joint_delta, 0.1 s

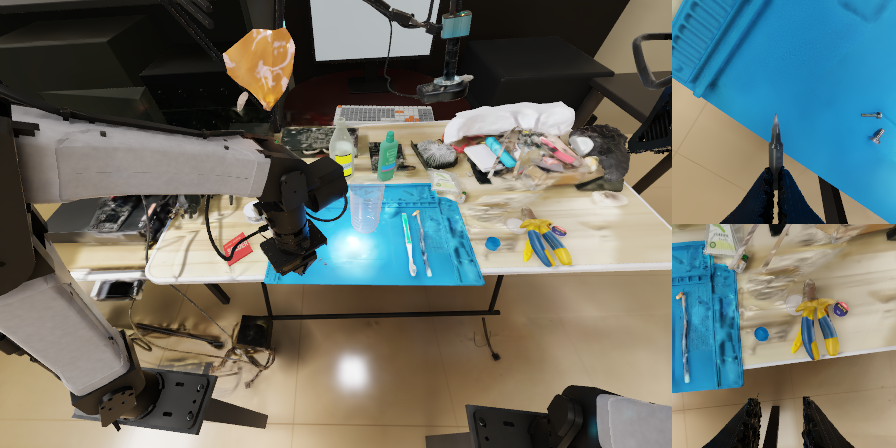R joints -14 78 100 -83 -6 -12, 283 -359 312, 48 -1 -88, -2 -100 0, 23. L joints -44 105 73 -60 0 -86, 229 89 50, -4 3 -100, 67 -74 -4, 5. Camera -23 -31 511, 62 10 -78, 10 -99 -5

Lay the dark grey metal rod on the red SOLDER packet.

R500500500500500500501 L531413393535497544495
